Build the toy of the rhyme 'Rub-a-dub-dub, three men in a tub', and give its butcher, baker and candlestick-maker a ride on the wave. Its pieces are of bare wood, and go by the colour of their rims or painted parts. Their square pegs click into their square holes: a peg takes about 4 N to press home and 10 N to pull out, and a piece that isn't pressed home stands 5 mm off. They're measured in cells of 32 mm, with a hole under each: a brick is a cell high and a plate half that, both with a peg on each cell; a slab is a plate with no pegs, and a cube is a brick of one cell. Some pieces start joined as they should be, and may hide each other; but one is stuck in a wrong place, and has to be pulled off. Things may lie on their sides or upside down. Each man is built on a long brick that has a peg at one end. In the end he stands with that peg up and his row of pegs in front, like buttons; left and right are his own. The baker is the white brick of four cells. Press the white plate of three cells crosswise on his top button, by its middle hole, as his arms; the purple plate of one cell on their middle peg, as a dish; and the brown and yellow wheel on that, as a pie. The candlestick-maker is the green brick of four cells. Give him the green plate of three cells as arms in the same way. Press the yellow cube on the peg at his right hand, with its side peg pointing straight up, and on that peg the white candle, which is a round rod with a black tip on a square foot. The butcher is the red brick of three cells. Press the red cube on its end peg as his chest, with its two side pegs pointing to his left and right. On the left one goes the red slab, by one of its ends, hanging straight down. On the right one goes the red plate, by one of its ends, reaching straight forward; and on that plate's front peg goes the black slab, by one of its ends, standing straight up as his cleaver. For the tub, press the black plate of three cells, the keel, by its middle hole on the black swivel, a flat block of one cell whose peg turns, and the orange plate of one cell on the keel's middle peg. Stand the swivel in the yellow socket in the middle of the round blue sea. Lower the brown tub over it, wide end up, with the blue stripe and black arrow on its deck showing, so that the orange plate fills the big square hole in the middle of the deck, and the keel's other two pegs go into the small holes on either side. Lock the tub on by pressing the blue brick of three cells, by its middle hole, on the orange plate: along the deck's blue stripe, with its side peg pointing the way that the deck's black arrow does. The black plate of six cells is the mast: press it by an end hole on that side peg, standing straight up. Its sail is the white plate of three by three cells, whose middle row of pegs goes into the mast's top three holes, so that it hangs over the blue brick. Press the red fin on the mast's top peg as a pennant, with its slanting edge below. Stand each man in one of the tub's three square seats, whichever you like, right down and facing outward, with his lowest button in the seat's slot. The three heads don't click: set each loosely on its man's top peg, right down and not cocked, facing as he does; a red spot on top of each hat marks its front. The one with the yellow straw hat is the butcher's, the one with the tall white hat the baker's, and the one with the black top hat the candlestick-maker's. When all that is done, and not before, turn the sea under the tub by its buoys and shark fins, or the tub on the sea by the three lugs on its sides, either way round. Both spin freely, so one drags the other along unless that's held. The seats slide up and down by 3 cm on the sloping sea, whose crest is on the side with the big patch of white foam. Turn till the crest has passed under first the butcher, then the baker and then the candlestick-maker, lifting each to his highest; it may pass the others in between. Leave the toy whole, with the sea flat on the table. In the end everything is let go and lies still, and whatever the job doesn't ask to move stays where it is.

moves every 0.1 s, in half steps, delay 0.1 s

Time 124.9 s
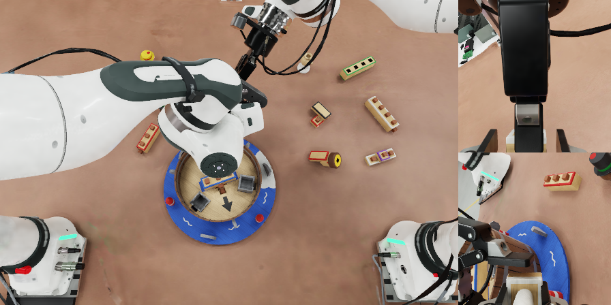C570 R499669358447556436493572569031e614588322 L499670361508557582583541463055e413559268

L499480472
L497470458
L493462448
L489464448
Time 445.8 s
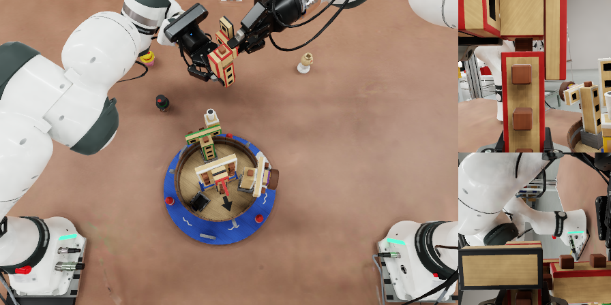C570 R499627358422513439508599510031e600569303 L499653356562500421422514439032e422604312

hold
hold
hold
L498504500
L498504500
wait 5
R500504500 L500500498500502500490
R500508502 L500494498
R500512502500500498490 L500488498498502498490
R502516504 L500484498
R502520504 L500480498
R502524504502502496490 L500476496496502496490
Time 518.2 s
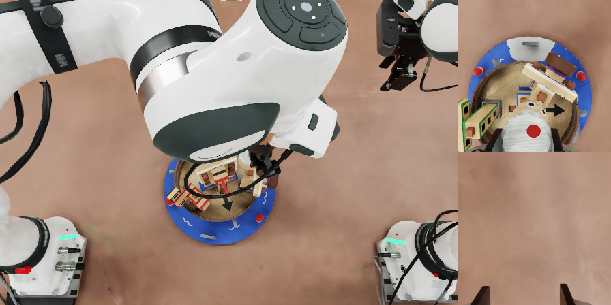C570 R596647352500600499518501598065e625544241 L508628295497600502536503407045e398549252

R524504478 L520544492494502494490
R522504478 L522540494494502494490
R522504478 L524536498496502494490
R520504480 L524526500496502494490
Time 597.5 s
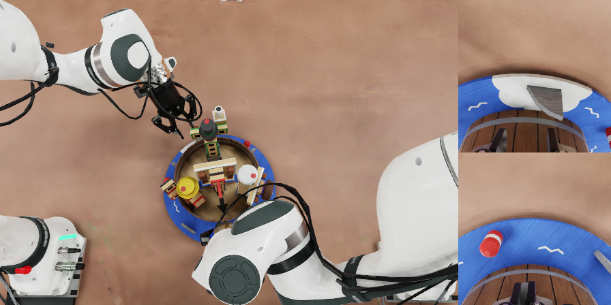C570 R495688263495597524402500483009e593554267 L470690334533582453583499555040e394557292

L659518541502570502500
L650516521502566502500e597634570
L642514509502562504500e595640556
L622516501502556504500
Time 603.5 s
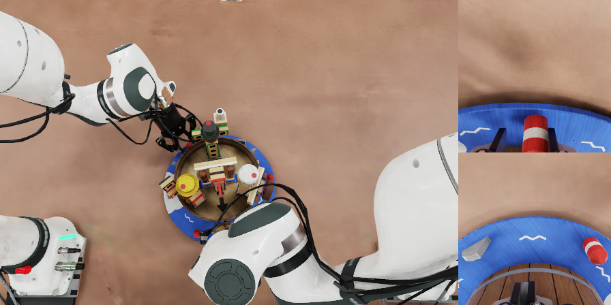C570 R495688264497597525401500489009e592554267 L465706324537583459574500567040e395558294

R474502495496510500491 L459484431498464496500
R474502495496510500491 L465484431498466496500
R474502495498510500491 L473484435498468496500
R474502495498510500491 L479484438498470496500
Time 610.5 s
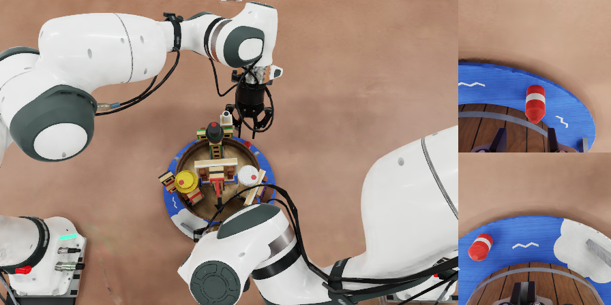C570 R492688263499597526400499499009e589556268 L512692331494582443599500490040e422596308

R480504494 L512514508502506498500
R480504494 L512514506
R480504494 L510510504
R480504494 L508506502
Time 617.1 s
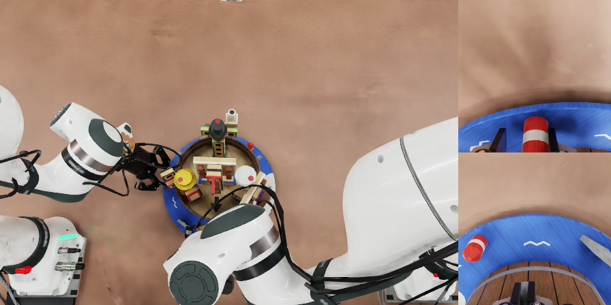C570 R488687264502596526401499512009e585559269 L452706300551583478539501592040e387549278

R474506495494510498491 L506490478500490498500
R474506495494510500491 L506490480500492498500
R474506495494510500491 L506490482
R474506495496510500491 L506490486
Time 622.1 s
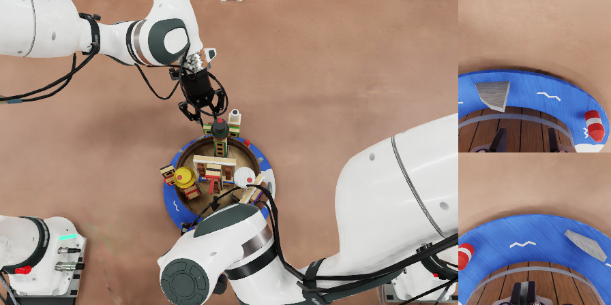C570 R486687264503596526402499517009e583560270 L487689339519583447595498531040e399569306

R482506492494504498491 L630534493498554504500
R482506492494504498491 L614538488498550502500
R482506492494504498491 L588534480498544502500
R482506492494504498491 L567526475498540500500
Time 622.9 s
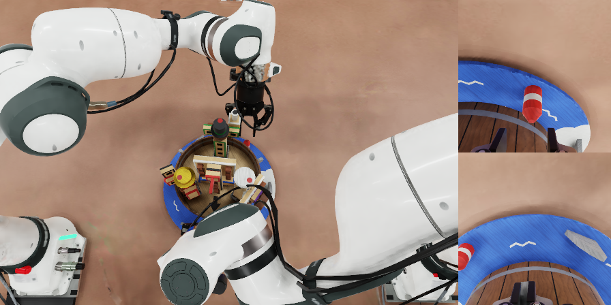C570 R486687264503596526402499517009e583560270 L512692332496583444600501494040e420595310

R482506492494504498491 L500518506500512498500
R482506492494504498491 L500516504500510498500
R482506492494504498491 L500516502498510498500
R482506492494504498491 L500516502498510498500
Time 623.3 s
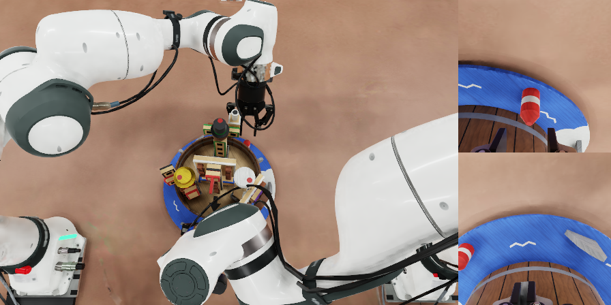C570 R486687265503596526402499517009e583560270 L513692333495583444600500492040e421597310

R482506492494504498491 L502516500498508498500
R482506492494504498491 L504512500
R482506492496504498491 L504506498
R482506492496504498491
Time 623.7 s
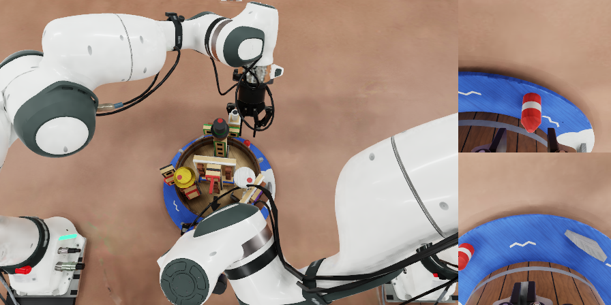C570 R486687265503596526402499517009e583560270 L513695333494582443599499488040e422599311

R482506492496504498491 L500496500
R482506492494504498491 L498494500
R482506492494504498491 L498496500
R482506492494504498491 L496498498
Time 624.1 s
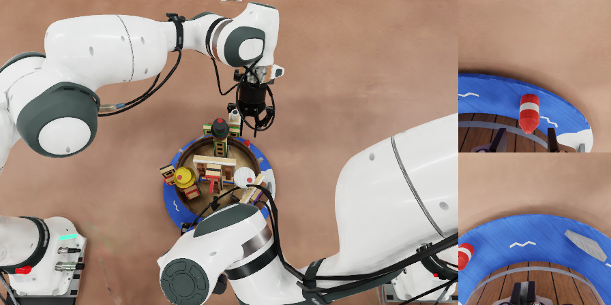C570 R486687265503596526402499517009e583560270 L513694333494582443599499488040e422600311

R482506492494504498491 L496498498
R482506492494504498491 L496498498
R482506492494504498491 L496498498
R482506492496504498491 L496498498
R482506492496504498491 L496498498
R482506492496504498491 L498508496
R482506492494504498491 L498518494
R482506492494504498491 L498532486
R482506492494504498491 L498544480
R482506492494504498491 L500554476
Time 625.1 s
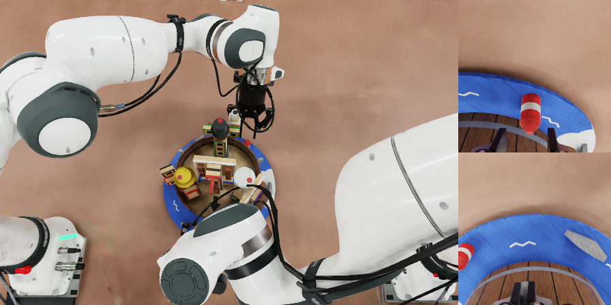C570 R486687265503596526402499517009e583560270 L512696332493582443599500488040e422600311

R482506492494504498491 L499558474
R482506492494504498491 L500550478
R482506492496504498491 L500542482
R482506492496504498491 L502526490
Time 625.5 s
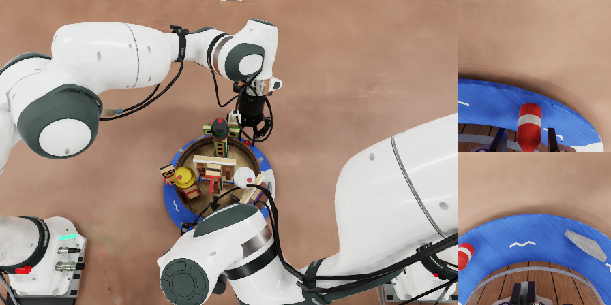C570 R486687265503596526402499517009e583560270 L512703328492582443599501487040e422600310

R482506492496504498491 L504516496
R482506492494504498491 L504508502
R482506492494504498491 L506506502
R482506492494504498491 L504504502
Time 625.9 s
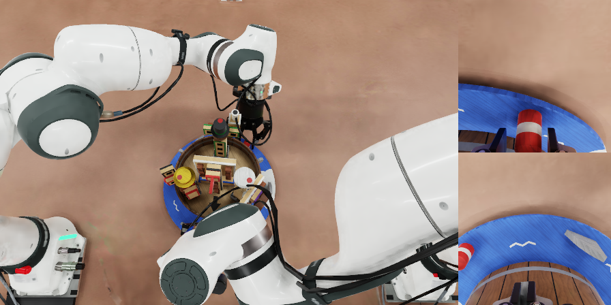C570 R486687265503596526402499517009e583560270 L512705327493582443599500488040e423600310

R482506492494504498491
R482506492494504498491 L494496500500494500500
R482506492494506498491 L488490502500490500500
R480506494494506498491 L474486511500478500500
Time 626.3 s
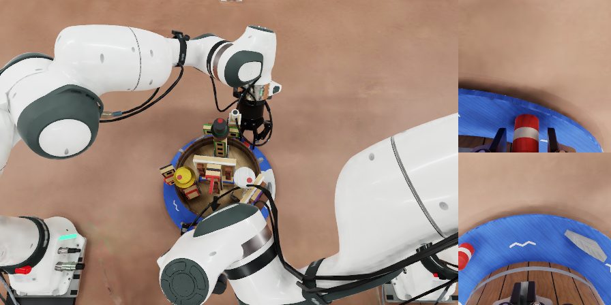C570 R486687265503596526402499517009e583560270 L512706327494583444599499488040e422599310

R480506494496506498491 L460484517498468500500
R478506494496508498491 L442482521496460502500
R478506494496508498491 L428482519494456504500
R478506492494508498491 L416484516494456504500
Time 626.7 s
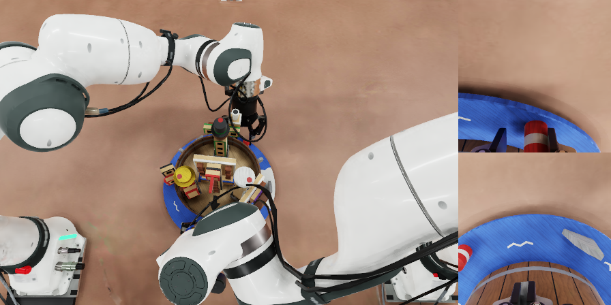C570 R485687265503596526402499518009e583560270 L509706331502583445600497499040e417593311

R478506490494508498491 L408484510494456506500
R478506490494508498491 L404482502496456506500
R478506490494508498491 L402482492496456506500
R478506492494510498491 L402482482494456506500
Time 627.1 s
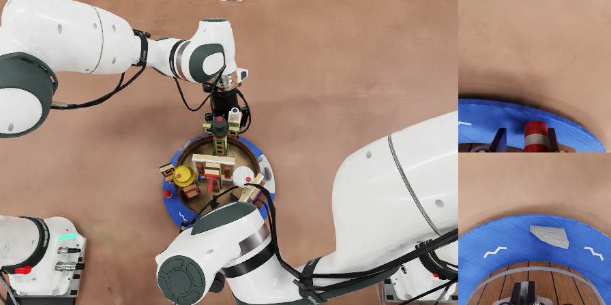C570 R485687265504596526402499519009e583561270 L498706336513583446598497519040e409583312

R476506492496510498491 L403482472494456506500
R476506492496510498491 L403482462492456506500
R478506492496508498491 L407482456492458506500
R478506492496508498491 L411482446492458504500
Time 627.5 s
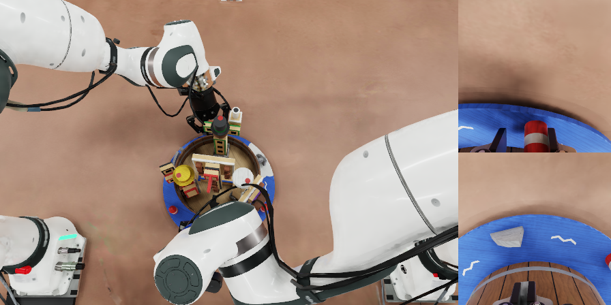C570 R484687265504596526402499521009e582561270 L486706337524583450592497538040e400573310

R478506492494508500491 L415482440492460504500
R478506492494508500491 L421484432494460502500
R476506492494508498491 L424484426494462502500
R476506492494510498491 L430484419494462500500
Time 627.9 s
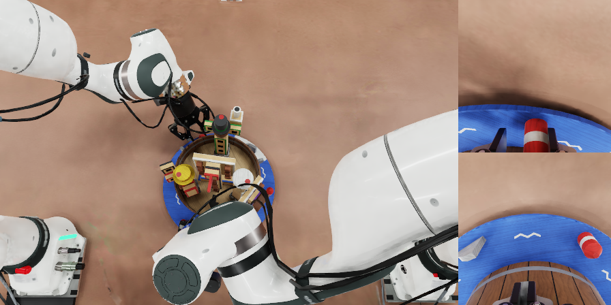C570 R484687266505596526403499522010e582561270 L474706333532584455582499557040e394565304

R476506492494510498491 L434484417494464500500
R476506492494510498491 L440486415496466498500
R476506492496510498491 L446486417496466498500
R476506492496510498491 L456486419496468498500
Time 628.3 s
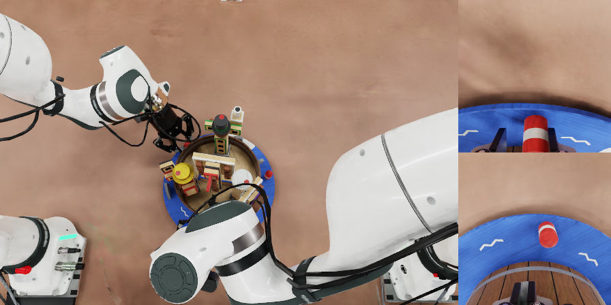C570 R483687266505597526403499524010e581562270 L464706325540583462570499571040e389558297

R476506492496510498491 L464486423496470500500
R476506492496510498491 L472486427496474498500
R476506492494510498491 L481486430498474498500
R476506492494508498491 L487486434498476498500
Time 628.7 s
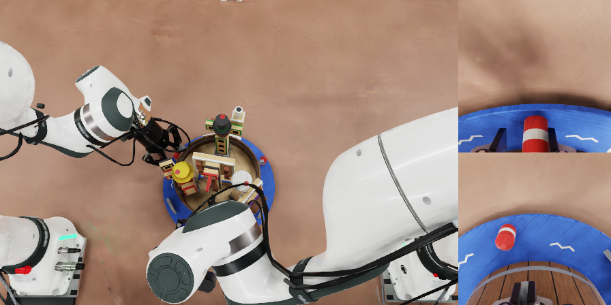C570 R483687266506596526403499526010e581562270 L457706316545583468558500582040e386553290

R476506494494508500491 L491486436498476498500
R476506494496508500491 L495484438496478496500
R476506494496510500491 L499484438498478496500
R476508494496510498491 L503486442498480496500
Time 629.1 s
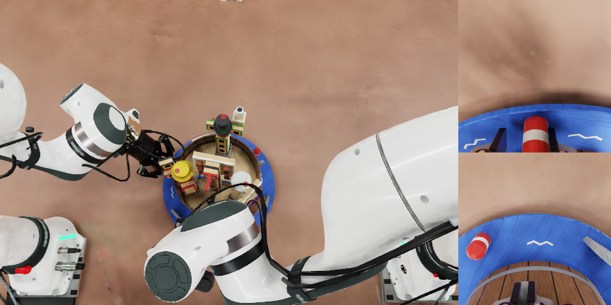C570 R482687266506597526404498528009e580563270 L453706308548583474547500588040e386550284

R476508494494508498491 L505486446498482496500
R478508492494508498491 L509486456498486498500
R478508492494508498491 L511486460500488498500
R478508492494508498491 L513486466500488496500
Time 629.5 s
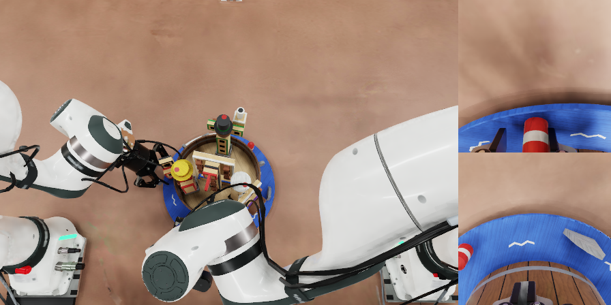C570 R482687266506597525404498529009e580563270 L452706302551583478539501592040e386549280

R478508492494508498491 L513486466500490496500
R478508492494508498491 L513488468500492496500
R478508492496508498491 L513488472500492496500
R478508492496508498491 L513488474500492496500
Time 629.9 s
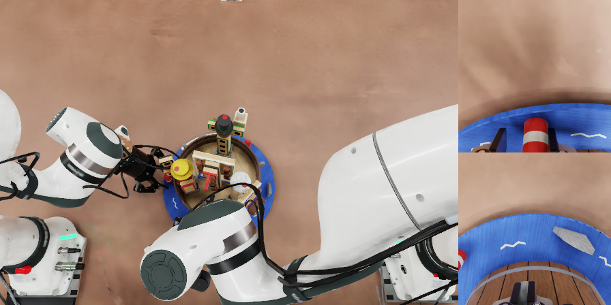C570 R481687266506597525405498531009e580563270 L451706299552583481535500594040e386548278

R478510492496508498491 L514488476498494496500
R478510492494508498491 L514488480
R478510492494508498491 L514488482
R476510494494510498491 L516488484
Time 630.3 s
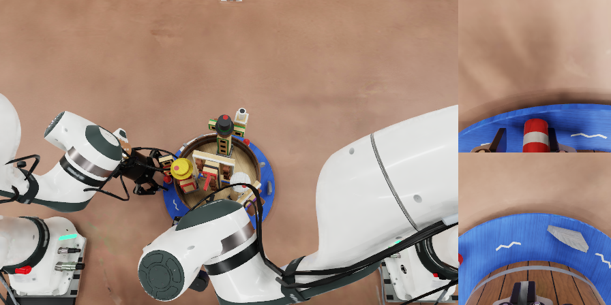C570 R481687267507596526405498532009e579564270 L451706298552583482533500594040e386548277

R476510494494510498491 L516488484
R476510494494510498491 L516488484
R478510492494508498491 L516488484
R480508492494506498491 L516488488
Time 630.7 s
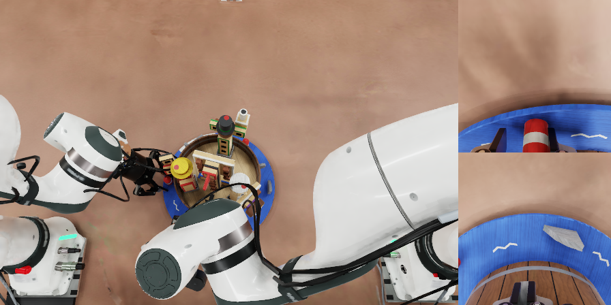C570 R480687267507597525406498534009e579564271 L451706297552583482532501595040e386548277

R482508492496506498491 L516488494
R482508492496504498491 L516490498
R482508492496504498491 L512492500
R482508492494504498491 L508496502
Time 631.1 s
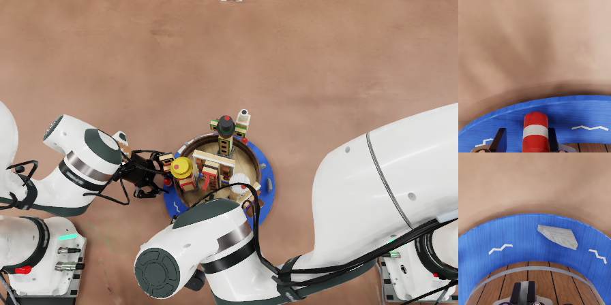C570 R480687267507597525406498535009e578564271 L452705296553583482533500595040e386548275

R482508492494504498491 L504500504
R482508492494504498491 L500502506
R482508492494504498491 L500502506
R482508492494504498491 L500502506
R482508492494504498491 L500502506
R482508492494504498491 L500502506
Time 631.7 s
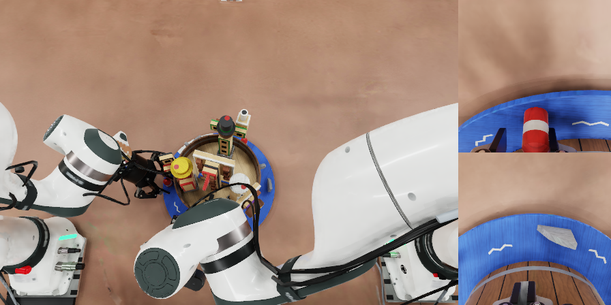C570 R480687267507597525406498535009e578564271 L453705296554582482533500595040e386547274

R484508492494504498491 L500502506
R484508492494504498491 L500502506
R484508492494504498491 L500502506
R484508492494504498491 L500502504
R484508492496504498491 L502502504
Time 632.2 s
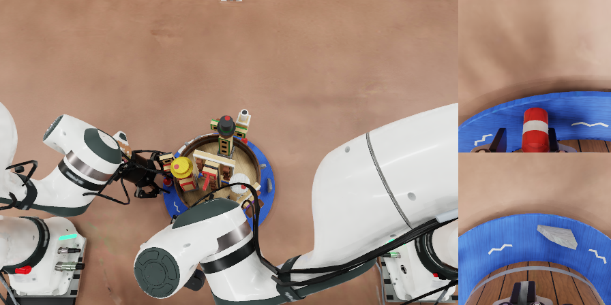C570 R480687267507597525406498535009e578564271 L453705296554582482532500595040e386547275

R484508492496504498491
R484508492496502498491
R484508492496502498491
R484508492494502498491
R484508492494502498491
R484508492494502498491
R484508492494502498491
R490506494496502498491 L494496500
R494502496498500500491 L490488502
R494502496498500500535 L478472504
R494504496498500500535 L468454509
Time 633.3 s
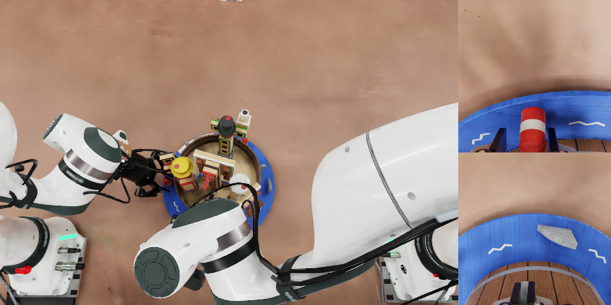C570 R480687267507597525406498535009e578564271 L453704297554582482531500595040e385547274

R494504496498500500535 L456434511502502500540
R494502490498500500524 L446420509504502502540
R492494486498500500511 L442404505506502502540
R492486482 L440394503506500502534
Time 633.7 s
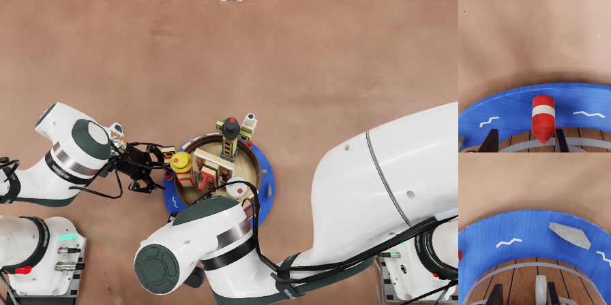C570 R480687268507596525407498536044e578564271 L451698299554581479532502595060e381545266

R492464476 L442398501506500502521
R489444470 L446406501506500502509
R489422464496500500540 L454430497506498502500
R491408458496498498540 L462450497506498502500
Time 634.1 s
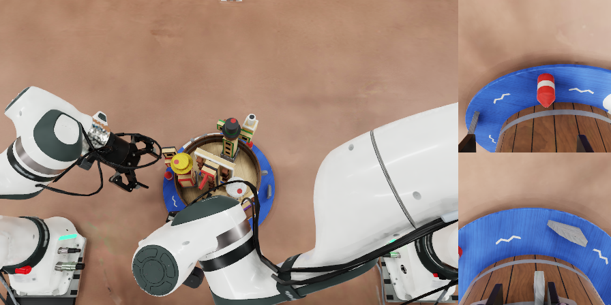C570 R479683269507596527407496537045e580563270 L445684301555581480533502595087e372544245

R493396454494498498540 L470470495
R491392448492496498531 L476484494
R489402442490496498519 L482490494
R489416442488494498506 L484494494
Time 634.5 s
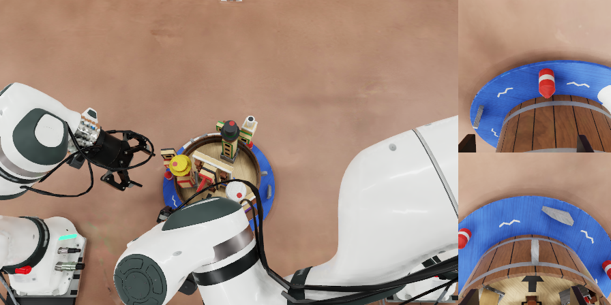C570 R479670269507595529407495538085e583559267 L443681301555582481532500595087e369545237

R489442444488494498500 L484494494
R489462448486494498500 L486492496e497510464
R491482450486496498500 L488492496e497510466
R491492452486496496500 L490492498
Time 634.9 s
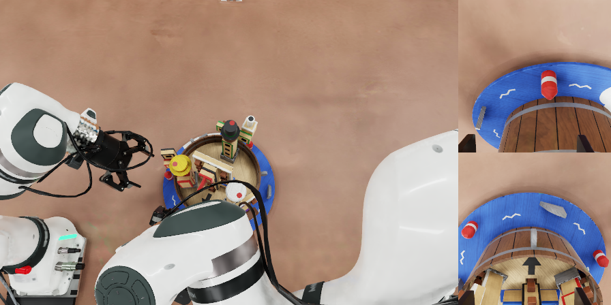C570 R478660267507595530407495537088e586557264 L442681300554582481532501595087e369546236

R491498452486496496500 L492496498
R491498452486494498500
R489500450486494498500
R489500450486494498500
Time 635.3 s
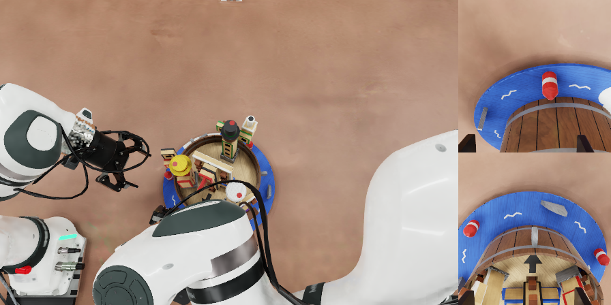C570 R479659267507595529407496538088e587557264 L441680300554582482532500595087e368547232

R487500458488496500500 L504502502
R489502472492498500500 L504502502
R492504486 L506502502
R494508496 L506502502
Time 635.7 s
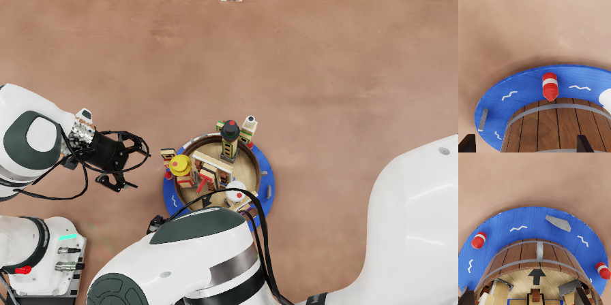C570 R478658262507597525407497536088e586557264 L441680300554583483532499595087e368547231

R494508500 L506502502
R496506500 L506502502
L506502502
L506502502
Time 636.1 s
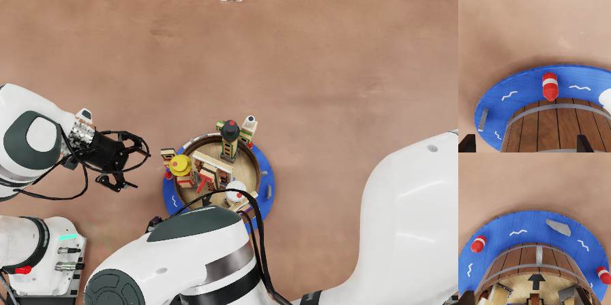C570 R477660261507597523407498536088e585557264 L441680300554583483532499595087e368547231

R502496502 L506502502
R502496502 L504502500
R504496502 L504502500
R504498502 L502504500
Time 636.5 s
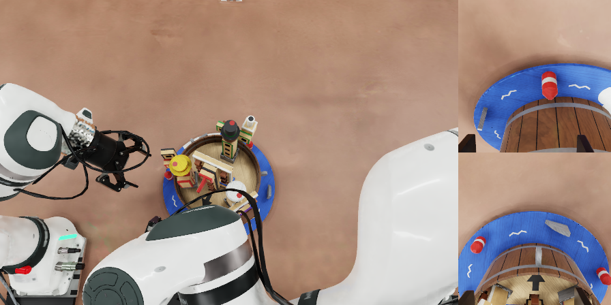C570 R477660261507597523407498536088e585558265 L441680300554583482532499595087e368547232

R502498502
R502498502
R502498502
R502498502
